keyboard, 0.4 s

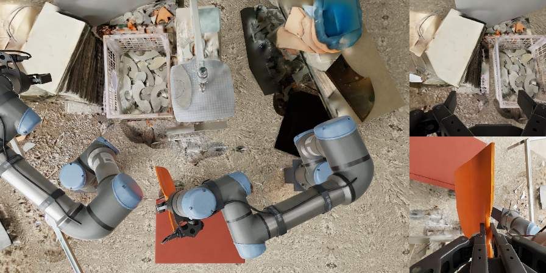R -105 994 -85, -34 94 -8, -89 -35 -29, 9. L -612 1027 377, -1 88 48, 100 -1 4, 88. Camera 1736, 1 99 14, 100 -2 0

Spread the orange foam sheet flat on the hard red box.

R> a69 f12 s120 k1 e11 j3 x9
